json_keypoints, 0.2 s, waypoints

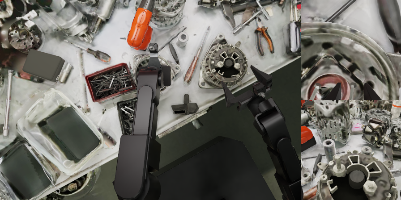R 448 -227 187, 95 -1 -32, -1 -100 0, 99. L 591 -37 42, 15 -31 -94, -48 -85 20, 22. Camera 455 74 1212, 6 -3 -100, -48 -88 0
{"right": {"points": [334.6, -226.2, 225.4, 448.8, -167.9, 186.7, 447.5, -286.9, 186.4]}, "left": {"points": [573.3, -0.5, 154.5, 580.9, -55.6, 46.1, 601.3, -19.3, 37.4]}}

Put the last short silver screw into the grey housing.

{"left": {"points": [572.5, -1.4, 174.7, 580.4, -56.8, 66.2, 601.8, -18.0, 57.3]}}
